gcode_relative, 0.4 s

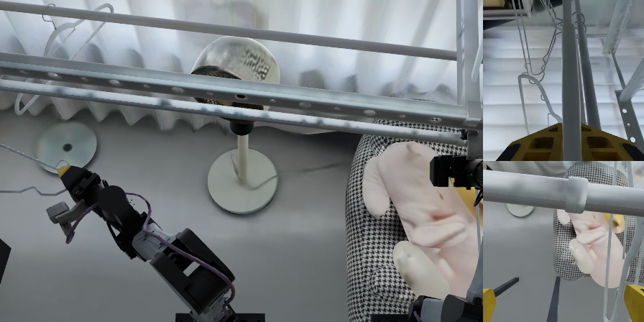R 274 -277 318, 48 0 -88, 1 -100 1, 94. L 299 573 239, 59 81 1, -2 0 100, 6. Camera -248 179 1445, 43 0 -90, 1 -100 0

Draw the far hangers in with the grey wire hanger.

T2 G91 G1 X21.2 Y25.0 Z1.7 A0.4 B0.0 C-0.9 S0.0
